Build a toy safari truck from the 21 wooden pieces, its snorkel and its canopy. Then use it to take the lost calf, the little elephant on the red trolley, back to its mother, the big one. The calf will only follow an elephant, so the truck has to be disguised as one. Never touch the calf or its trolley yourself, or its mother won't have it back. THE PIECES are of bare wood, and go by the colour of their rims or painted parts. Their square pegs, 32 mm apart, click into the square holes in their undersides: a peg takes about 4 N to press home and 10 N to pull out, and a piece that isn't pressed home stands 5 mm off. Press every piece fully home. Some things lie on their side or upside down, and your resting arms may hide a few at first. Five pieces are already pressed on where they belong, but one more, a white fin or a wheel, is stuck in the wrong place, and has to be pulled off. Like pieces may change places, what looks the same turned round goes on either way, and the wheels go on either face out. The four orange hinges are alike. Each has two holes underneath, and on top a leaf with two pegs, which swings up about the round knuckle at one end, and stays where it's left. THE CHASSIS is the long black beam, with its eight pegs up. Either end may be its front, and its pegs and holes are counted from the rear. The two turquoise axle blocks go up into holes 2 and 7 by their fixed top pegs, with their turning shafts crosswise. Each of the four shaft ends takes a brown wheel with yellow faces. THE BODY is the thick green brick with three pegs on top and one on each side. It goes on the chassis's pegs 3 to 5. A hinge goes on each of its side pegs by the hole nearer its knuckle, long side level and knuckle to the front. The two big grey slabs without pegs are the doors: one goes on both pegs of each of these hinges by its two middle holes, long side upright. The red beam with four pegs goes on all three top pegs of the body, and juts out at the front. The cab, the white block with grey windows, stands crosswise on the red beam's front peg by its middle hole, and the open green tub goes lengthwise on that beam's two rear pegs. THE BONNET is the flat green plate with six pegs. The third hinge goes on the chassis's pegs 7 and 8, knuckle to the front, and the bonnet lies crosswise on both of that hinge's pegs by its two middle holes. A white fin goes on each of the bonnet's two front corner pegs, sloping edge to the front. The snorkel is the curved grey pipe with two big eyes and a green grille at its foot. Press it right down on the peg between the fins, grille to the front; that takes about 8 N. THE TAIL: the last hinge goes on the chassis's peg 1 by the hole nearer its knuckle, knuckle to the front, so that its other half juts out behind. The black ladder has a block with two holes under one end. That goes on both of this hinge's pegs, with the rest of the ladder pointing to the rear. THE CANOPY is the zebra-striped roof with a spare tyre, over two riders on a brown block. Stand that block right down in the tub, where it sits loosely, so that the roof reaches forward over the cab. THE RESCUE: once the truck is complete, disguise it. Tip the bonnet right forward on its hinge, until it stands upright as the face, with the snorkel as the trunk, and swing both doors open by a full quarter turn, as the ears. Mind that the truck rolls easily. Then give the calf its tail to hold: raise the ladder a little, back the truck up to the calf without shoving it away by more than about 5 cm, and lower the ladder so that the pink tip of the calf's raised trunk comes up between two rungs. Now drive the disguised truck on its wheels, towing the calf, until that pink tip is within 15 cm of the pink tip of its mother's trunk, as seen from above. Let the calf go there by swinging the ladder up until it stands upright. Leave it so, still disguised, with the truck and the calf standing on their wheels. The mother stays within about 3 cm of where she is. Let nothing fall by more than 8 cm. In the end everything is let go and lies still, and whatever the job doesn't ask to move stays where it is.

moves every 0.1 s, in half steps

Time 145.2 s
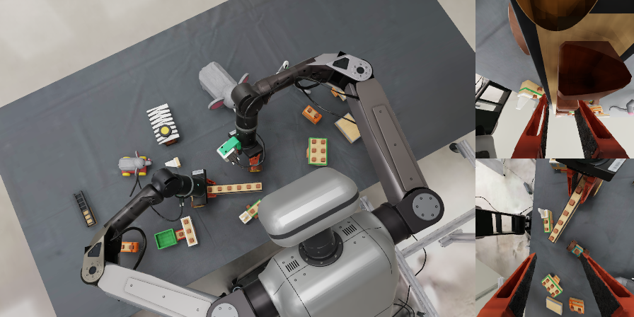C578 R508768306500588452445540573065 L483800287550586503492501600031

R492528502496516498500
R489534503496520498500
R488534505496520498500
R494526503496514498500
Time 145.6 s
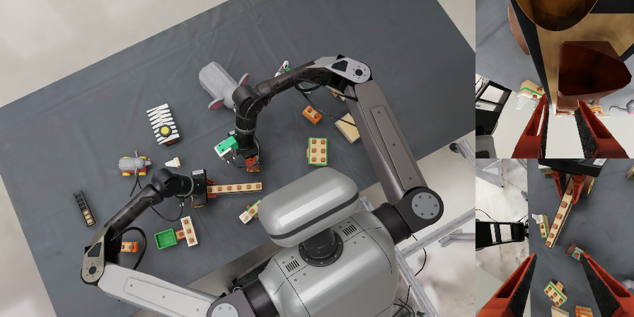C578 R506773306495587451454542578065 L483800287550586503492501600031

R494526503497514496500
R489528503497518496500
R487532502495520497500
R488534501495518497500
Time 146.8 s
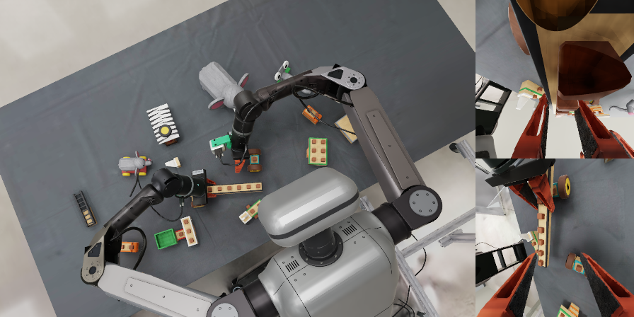C578 R499786307483585450483548586065 L483800287550586503492501600031

R489534503496520495500
R489536503496520495500
R493526501496512498500
R494526499496512498500
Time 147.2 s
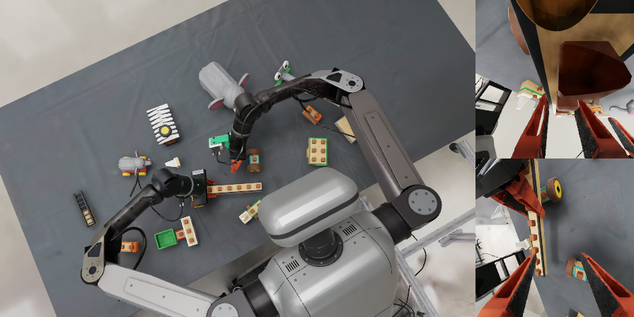C578 R497791308480584450494550587065 L483800287550586503492501600031

R492526502495516497500
R492528502495516497500
R493526501497514496500
R494524499497514496500
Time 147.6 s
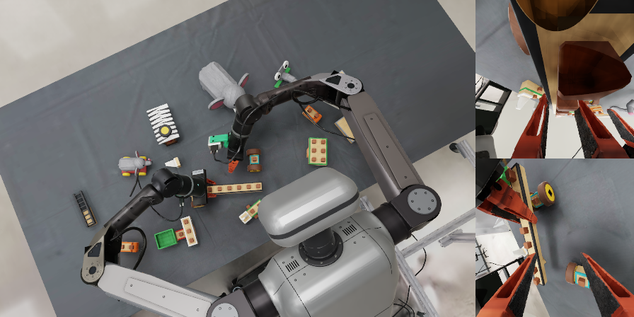C578 R495795309476584451504551586065 L483800287550586503492501600031

R496520500496512498500
R496520500496510498500
R495518502496510498500
R495518502498510499500
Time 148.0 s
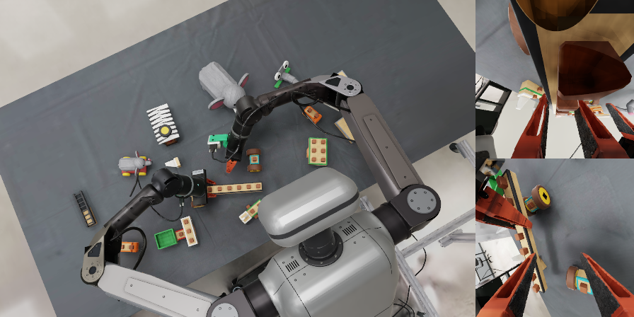C578 R494797309474583451510553584065 L483800287550586503492501600031

R496516500498510499500
R498516499496508498500
R498514499496508498500
R497514501498508499500
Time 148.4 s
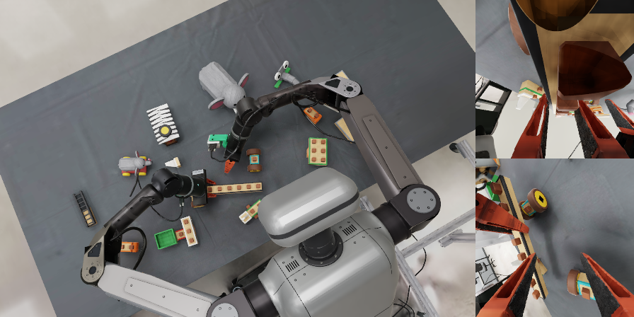C578 R493799309472583452515554583065 L483800287550586503492501600031

R497512501498506499500
R498512499498506499500
R498512499498506499500
R500510500498506499500
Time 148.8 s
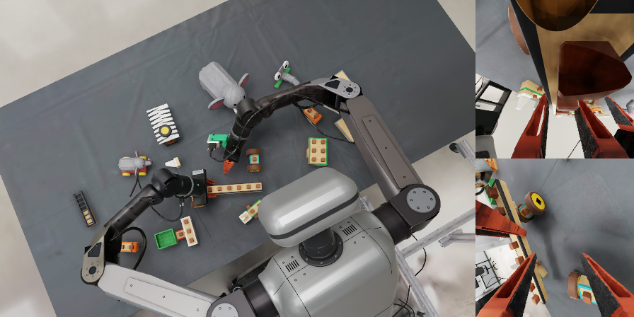C578 R493801309470583452518554582065 L483800287550586503492501600031

R500510500
R500510500498506499500
R498510499498508499500
R498510499498508499500
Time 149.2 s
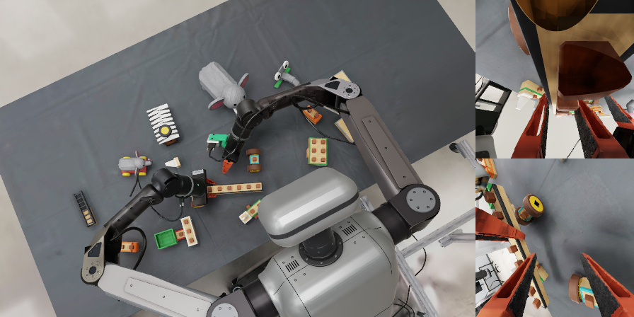C578 R492802309469583453522554581065 L483800287550586503492501600031

R500510500498506499500
R500510500497506501500
R500510500497508501500
R502510501498508499500
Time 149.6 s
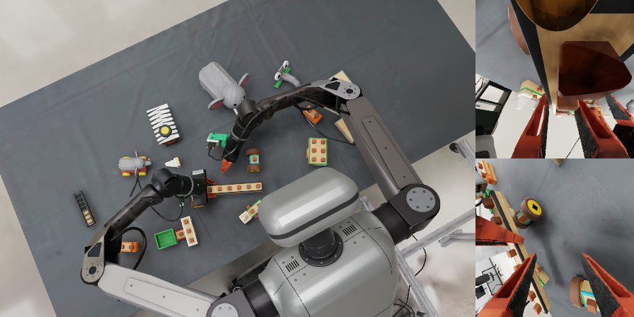C578 R491803309466582454525555580065 L483800287550586503492501600031

R502510501498508499500
R503508499
R503506499
R504504497
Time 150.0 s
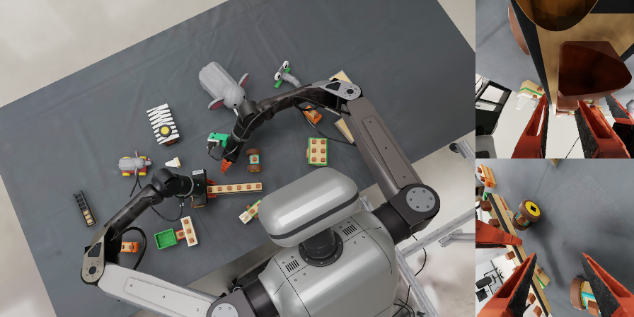C578 R491803309465582454527555579065 L483800287550586503492501600031

R503504499
R503504499
R503504499
R503504499
R503504499
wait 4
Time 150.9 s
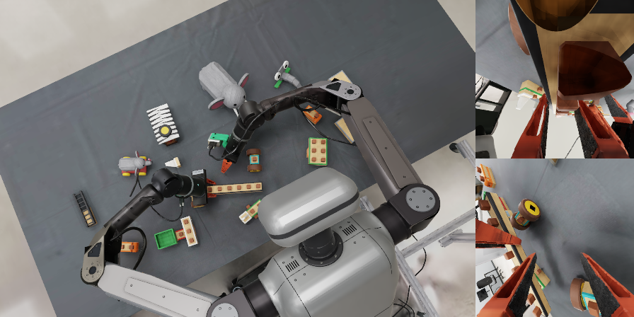C578 R491804309465582454527556578065 L483800287550586503492501600031

R500500500500500500460 L512502502501500498490
R500500500500500500460 L523502503501498498490
R500500500500500500460 L526504503
R500500500500500500468 L532504504502500496490
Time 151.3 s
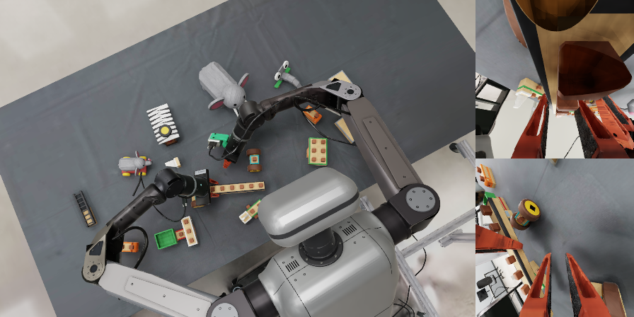C578 R491804309465582454527556578012 L485800287550586504490501600031

R500500500500500500480 L534504505503498495490
L537504504503498495490
L535506503502498496490
L535510503503496495490
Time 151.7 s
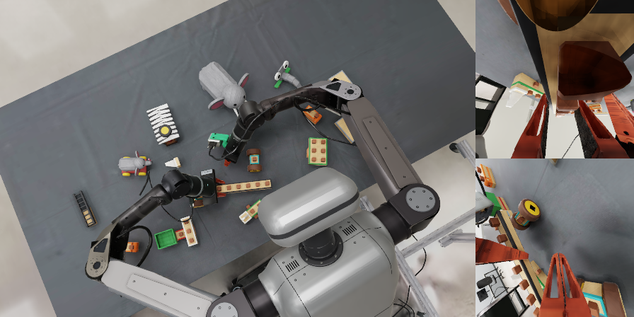C578 R491804309465582454527556578000 L491801288552585507487500599031

L535512503504494493490
L531514501503494495490
L524510502502496496490
L519512503
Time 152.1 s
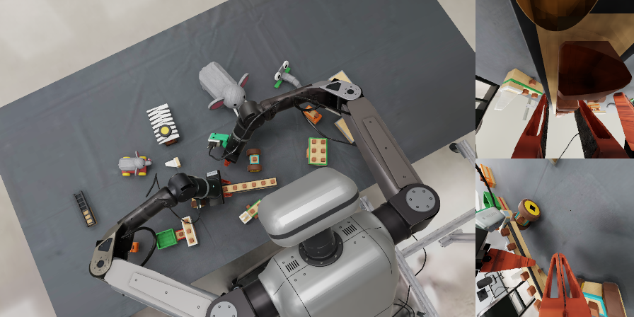C578 R491804309465582454528556578000 L495803288554584510484499599031

L512518502
L508520502
L506516501
L503514504
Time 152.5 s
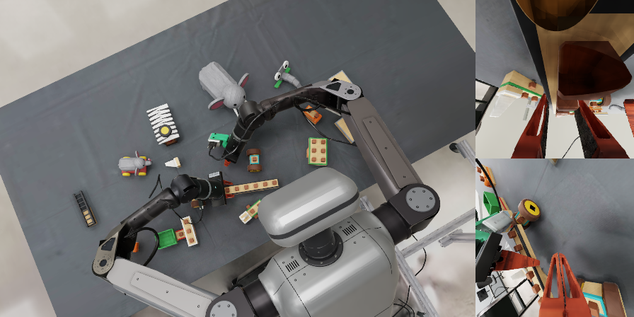C578 R491804309465582454528556578000 L497806288555583509484499599031

L503516504
L501516503
L496510503
L494504503
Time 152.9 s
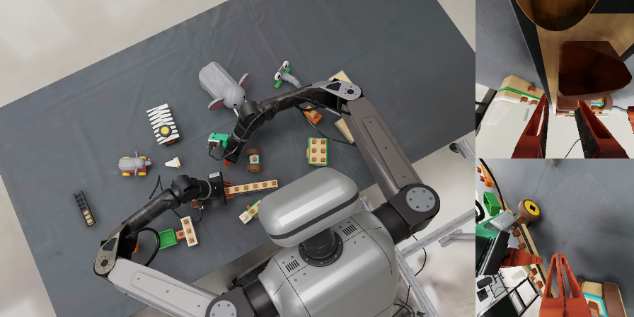C578 R491804309465582454528556578000 L497808288555583509484499599031

L493504501
L493502501
L491502500
L493502501
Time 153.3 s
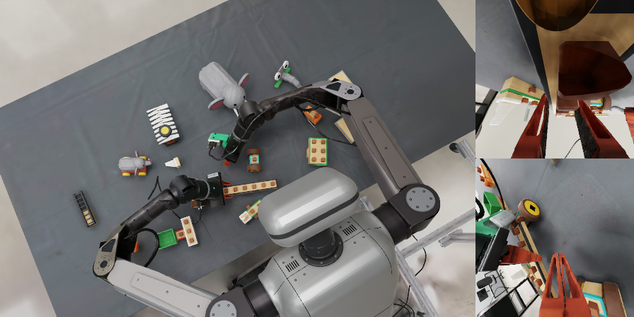C578 R491804309465582454528556578000 L496808288555583509485499599031

L493502501
L495502502
L494502503
L495500502
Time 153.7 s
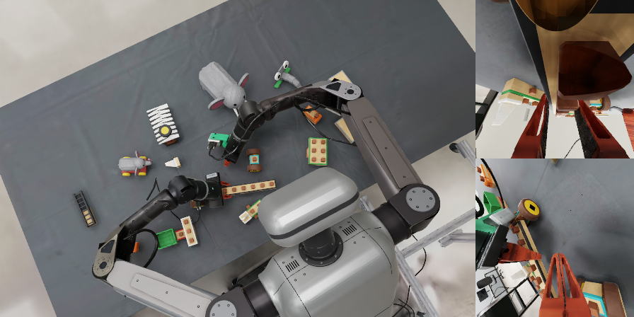C578 R491804309465582454528556578000 L495809287555583509485499599031

L493500501
L493500501
L494500503
L494498503
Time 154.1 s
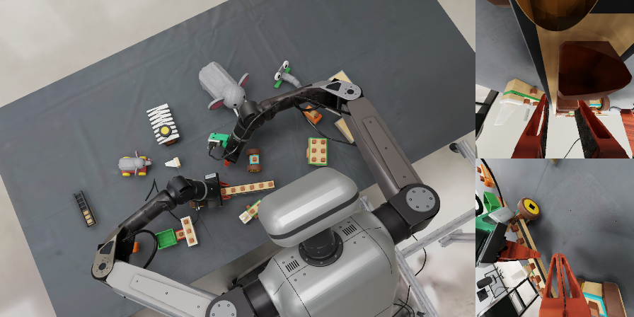C578 R491804309465582454528556578000 L494809287555583509485499599031

L494498503
L494498503
L494500503
L494500503
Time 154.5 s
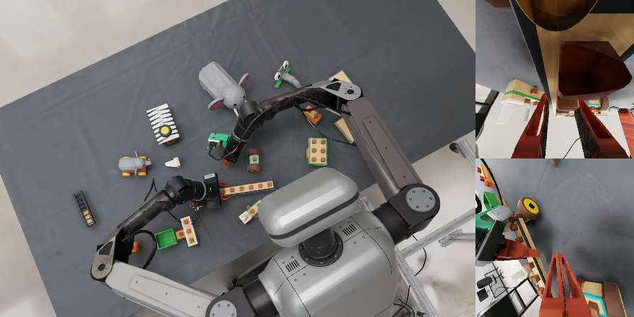C578 R491804309465582454528556578000 L493808287555583509485499599031

L492500502
L492500502
L492500502
L495500502
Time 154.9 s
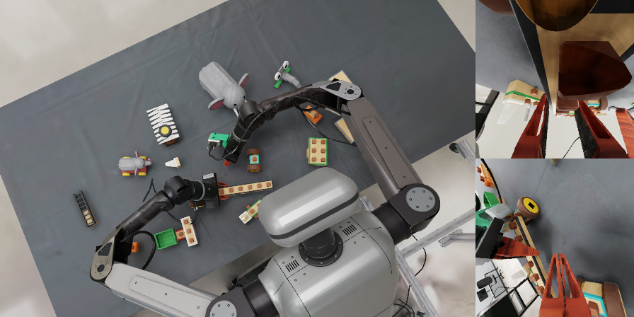C578 R491804309465582454528556578000 L492808287555583509485499599031

L496500503
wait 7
L497500501
L495500502
L493500501
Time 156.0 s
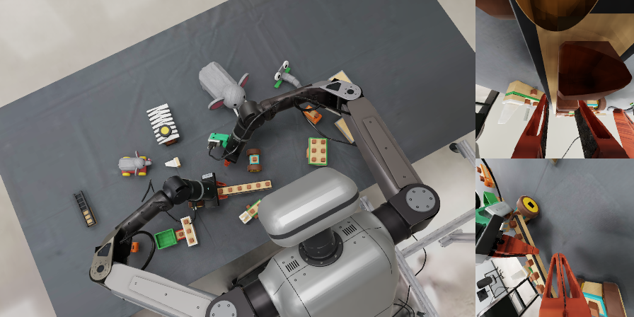C578 R491804309465582454528556578000 L491808287555583510484499599031

L491498500
L491498500
L490500502
L491500500
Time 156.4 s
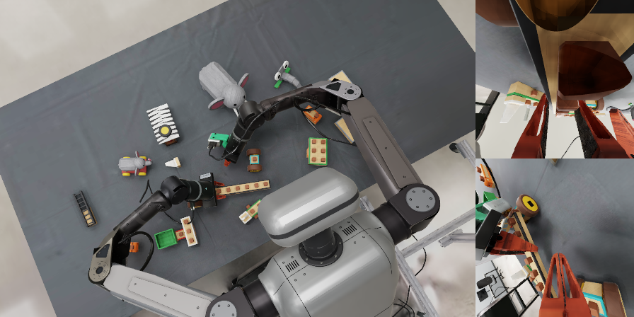C578 R491804309465582454528556578000 L490808287555583510484499599031

L491498500
L493498501
L494500499
hold
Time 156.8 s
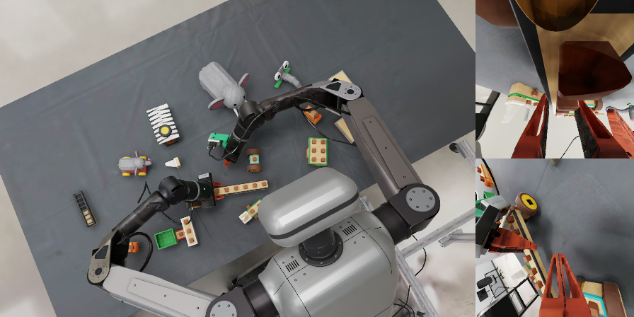C578 R491804309465582454528556578000 L488808287555583510484499599031

hold
L504490500
L506480501
L495476502
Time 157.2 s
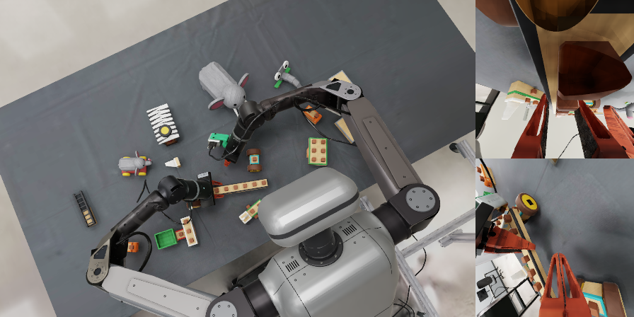C578 R491804309465582454528556578000 L488806288555583510483499599031

L484478496
L477480492500500500490
L483486493
L485494494
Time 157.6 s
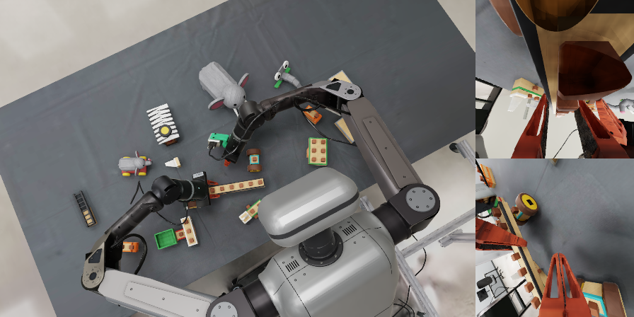C578 R491804309465582454528556578000 L485803287555583511483498599031

L483500493
L480500494
L480500496
L481500497
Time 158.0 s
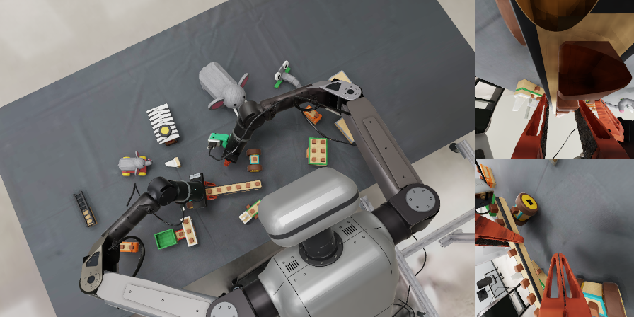C578 R491804309465582454528556578000 L482802286556582510484498599031

L484500496
L488500496
L488502496
L488502496
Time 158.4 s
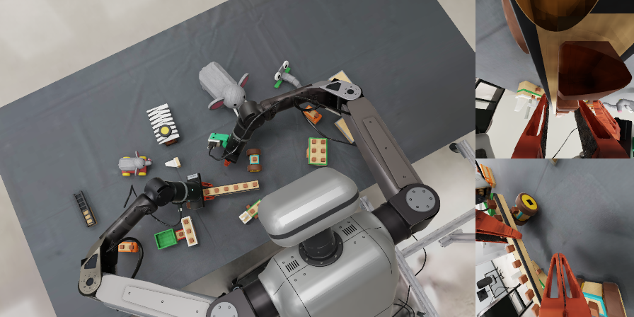C578 R491804309465582454528556578000 L480802286556582511484498599031

L488502498
L488502496
L490502497
L490502497
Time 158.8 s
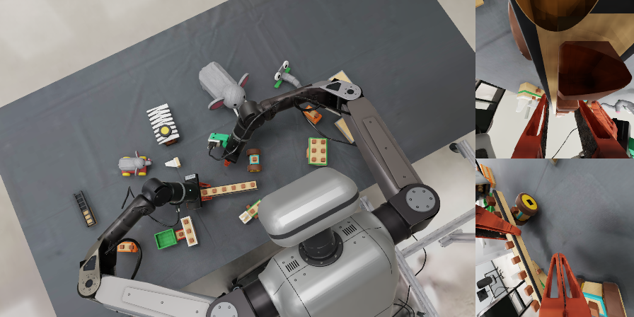C578 R491804309465582454528556578000 L478802286556582511484498599031

L490502497
L492502498
L492502498
L495502497
